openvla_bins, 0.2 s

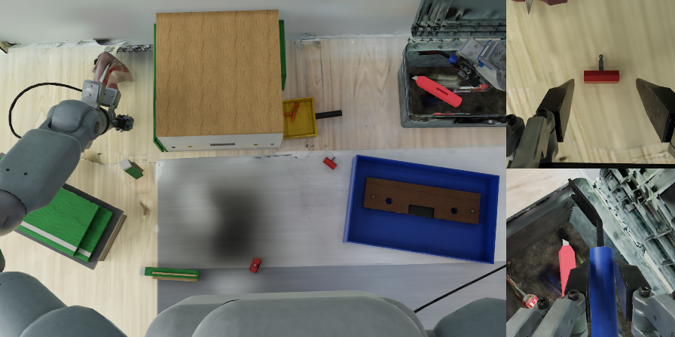R 475 -252 1181, -18 -32 93, 54 -82 -18, 20. L -346 -129 1325, 7 -12 99, 98 21 -4, 54. Camera 1330, 0 -18 -98

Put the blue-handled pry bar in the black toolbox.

148 131 137 118 120 150 0 128 128 128 128 128 128 138
